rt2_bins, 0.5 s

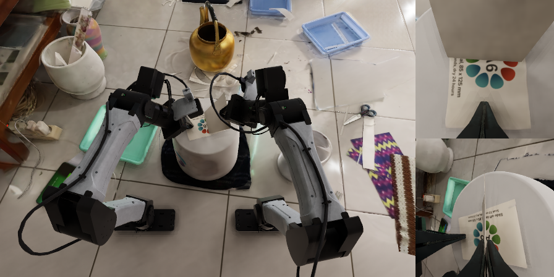R 258 -59 270, 42 63 -66, 8 -75 -66, 4. L 242 44 225, 20 -58 -79, -95 -30 -2, 0. Camera -129 -26 864, 46 2 -89, 0 -100 -2

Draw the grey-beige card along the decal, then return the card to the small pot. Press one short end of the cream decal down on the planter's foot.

0 131 116 128 130 126 130 255 128 128 128 128 128 128 255
